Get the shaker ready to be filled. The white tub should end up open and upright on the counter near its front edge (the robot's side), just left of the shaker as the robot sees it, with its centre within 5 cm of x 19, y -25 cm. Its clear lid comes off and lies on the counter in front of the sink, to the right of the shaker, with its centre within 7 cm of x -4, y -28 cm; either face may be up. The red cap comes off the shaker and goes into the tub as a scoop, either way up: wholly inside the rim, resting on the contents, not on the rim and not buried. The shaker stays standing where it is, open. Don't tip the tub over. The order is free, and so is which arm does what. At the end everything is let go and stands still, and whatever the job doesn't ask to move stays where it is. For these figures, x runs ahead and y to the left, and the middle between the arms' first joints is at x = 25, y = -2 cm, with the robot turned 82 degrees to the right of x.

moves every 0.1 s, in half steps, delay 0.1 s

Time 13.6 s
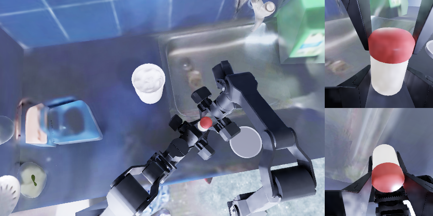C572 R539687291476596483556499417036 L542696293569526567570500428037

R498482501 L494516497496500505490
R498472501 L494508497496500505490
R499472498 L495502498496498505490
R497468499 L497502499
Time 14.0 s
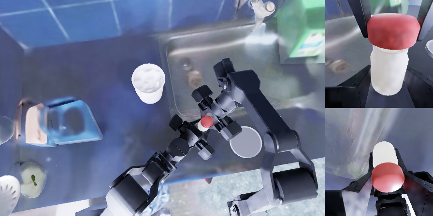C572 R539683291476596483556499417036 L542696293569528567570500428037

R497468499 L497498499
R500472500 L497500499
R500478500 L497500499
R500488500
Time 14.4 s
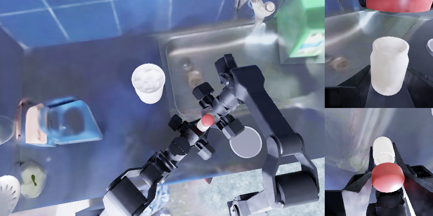C572 R539677291476595482556499417036 L541696293568531567570500429037

R501496502
R499500503
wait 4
L500500500500500500522
L502498499500500500522
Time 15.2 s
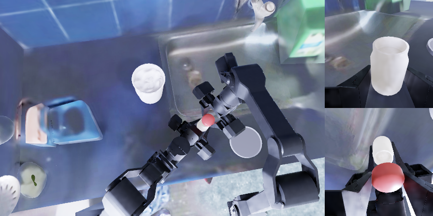C572 R539676291476595482556499417036 L541696293568531567570500429037

L502500499500500500521
hold
hold
hold
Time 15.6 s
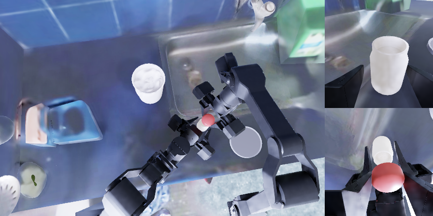C572 R539676291476595482556499417036 L541697293567532567570500429058

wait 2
R503492498500502500490 L493498495
R509486500 L490492490
R518472499503508501490 L475488475
R525460500505510502490 L464482465
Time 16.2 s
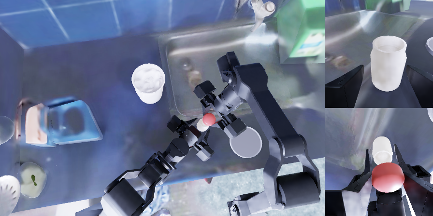C572 R539675291476595483555499417036 L540696292567531567570500429058

R532448500507514501490 L449464466496498505506
R534444499505514502490 L437452473492494507506
R534446499505514502490 L430434507484486513500
R531452499505512502490 L428422535477482520500
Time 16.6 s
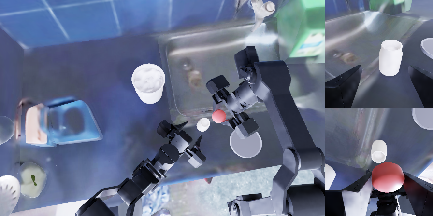C572 R546664291473596489547503412036 L529687287564535568573500431063

R521466500503508501490 L427412554471478523500
R513480499 L429412553471478523500
R506492499 L425418555471478521500
L419424556470478519500
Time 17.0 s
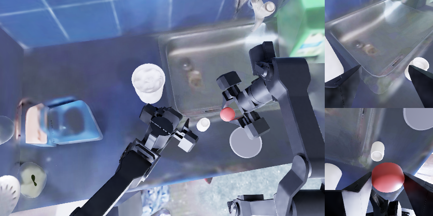C572 R550658291472596492543505410036 L515670297547557567582500443063

L412440563469474518492
L409448567469474518492
L403472572468472516488
L401488573467472514492
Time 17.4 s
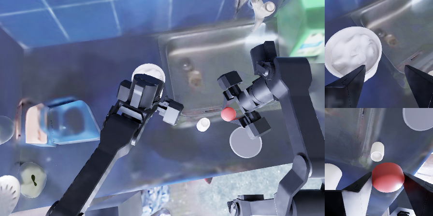C572 R550658291472596492543505410036 L497658310527576560591500459051

L411502566469474510488
L420506558474476507500
L447504541482484505493
L464504527489490504500
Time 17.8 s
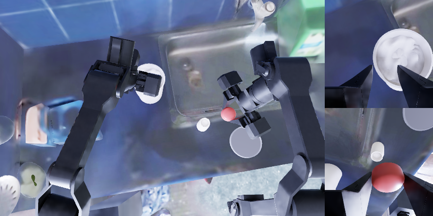C572 R550658291472596492543505410036 L480659323512588547597500475035

L487502510494496501500
L495500503
hold
hold
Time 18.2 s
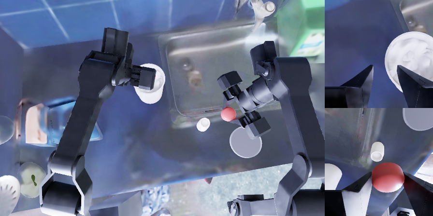C572 R550658291472596492543505410036 L476659326510589544598500478032

hold
L504512500
L505522502
L508540507500502500496
L507552512
